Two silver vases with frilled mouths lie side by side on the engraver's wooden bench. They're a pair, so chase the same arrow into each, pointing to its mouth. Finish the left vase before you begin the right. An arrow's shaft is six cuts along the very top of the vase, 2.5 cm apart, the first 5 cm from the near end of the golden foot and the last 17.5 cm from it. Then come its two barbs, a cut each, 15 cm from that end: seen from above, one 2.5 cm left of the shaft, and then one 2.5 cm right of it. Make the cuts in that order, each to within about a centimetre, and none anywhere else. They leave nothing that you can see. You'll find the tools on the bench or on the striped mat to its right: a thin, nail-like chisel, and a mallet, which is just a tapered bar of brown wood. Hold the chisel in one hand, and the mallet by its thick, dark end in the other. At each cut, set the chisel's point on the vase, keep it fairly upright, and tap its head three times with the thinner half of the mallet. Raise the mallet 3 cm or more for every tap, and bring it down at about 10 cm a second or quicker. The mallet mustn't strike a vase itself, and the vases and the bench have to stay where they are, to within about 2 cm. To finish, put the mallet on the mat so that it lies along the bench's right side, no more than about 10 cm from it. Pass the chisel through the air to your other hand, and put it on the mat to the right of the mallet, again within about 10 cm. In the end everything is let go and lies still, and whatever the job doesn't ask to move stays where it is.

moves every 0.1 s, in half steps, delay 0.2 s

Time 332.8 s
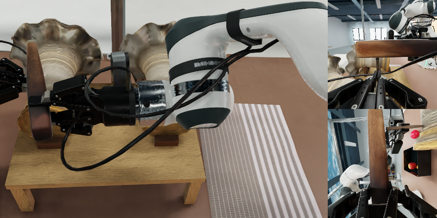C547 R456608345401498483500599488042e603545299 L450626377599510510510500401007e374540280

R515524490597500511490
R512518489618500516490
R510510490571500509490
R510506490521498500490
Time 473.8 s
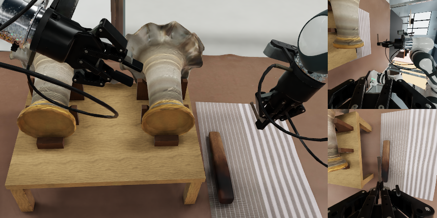C547 R576646373473596497596527512005e624530271 L502599359590542493542409503037e385535266

R521606514503504469494
R516590509503504476494
R511592508503502476494
R511596508503502476494
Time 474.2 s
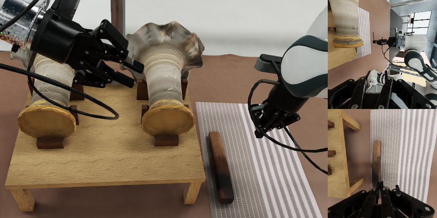C547 R579657374485599498598515511005e623532278 L502599359590542492542409503037e385535266

R511604508505502472494
R503588505505502479495
R496592502502502487495
R499596503502502495495
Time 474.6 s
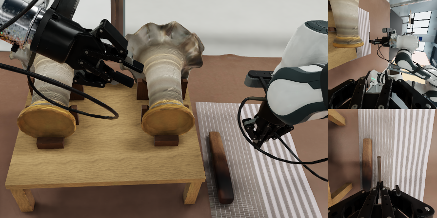C547 R581669375497600499599503511005e622534287 L502599359590542493542409503037e385535266

R503602505
R505588504
R501584502
R498576501
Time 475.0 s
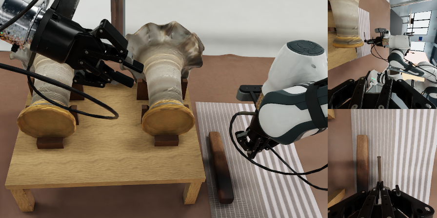C547 R581681375499600498599501511005e621538295 L502599359590542493542409503037e385535266

R496566502
R496560502
R496550502
R496544505
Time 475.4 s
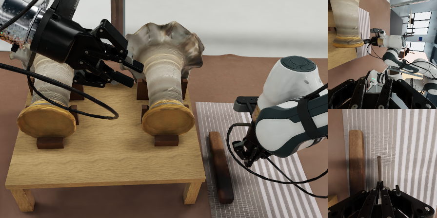C547 R581690375499600498599501510005e621541301 L502599359590542493542409504037e385535266

R496538505
R496536505
R494534506
R494534506
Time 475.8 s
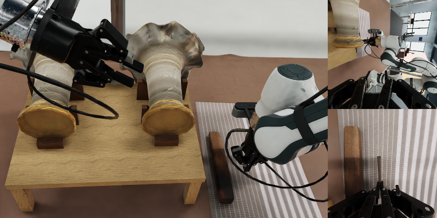C547 R581694374499600498599501510005e620543304 L502599359590542493542409504037e385535266

R495536507
R495530507
R493526508
R493520508
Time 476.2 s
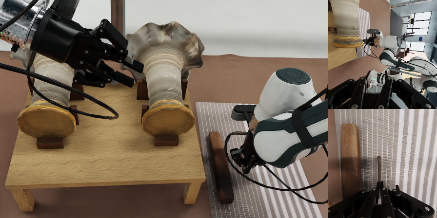C547 R582696374499600498599501510005e620544305 L502599359590542493542409504037e385535266

R493516508
R492516507
R494516506
R493516504
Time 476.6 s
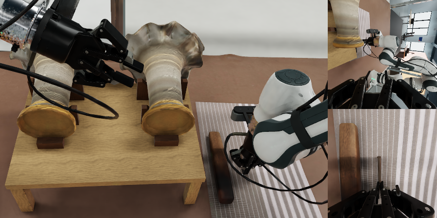C547 R581697375499600499599501510005e620545306 L502599359590542493542409504037e385535266

R496512502
R499506503
hold
hold
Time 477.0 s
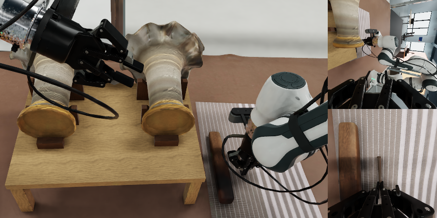C547 R581699375500600499599500510005e619546308 L502599359590542493542409504037e385535266

hold
hold
hold
hold
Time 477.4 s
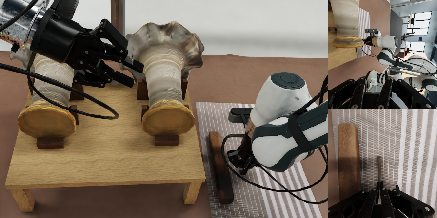C547 R581699375500600499599500510005e619546308 L502599359590542493542409504037e385535266

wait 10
R501498497500500500518
R501498497500500500518
R501500497500500500518
R503500496500500500507
R502500495
